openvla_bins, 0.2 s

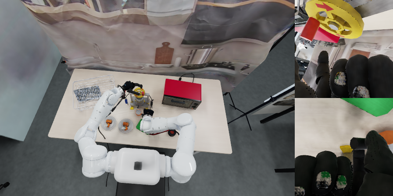R -37 153 1346, -60 23 76, -52 61 -60, 11, tips 3 -143 189, 7 -164 182, -4 -127 90, 6 -125 86, 10 -127 69. L -66 -57 1184, 77 50 39, 32 -84 45, 42, tips -35 132 191, -28 181 186, -11 134 94, -1 132 79, 10 126 67. Camera 1305, 1 -46 -89

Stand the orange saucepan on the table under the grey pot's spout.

125 125 131 127 128 129 0 128 128 128 128 128 128 128 128 128 128 128 128 128 128 128 128 128 128 128 128 128 115 128 128 128 128 128 128 128 128 128 128 128 128 128 128 128
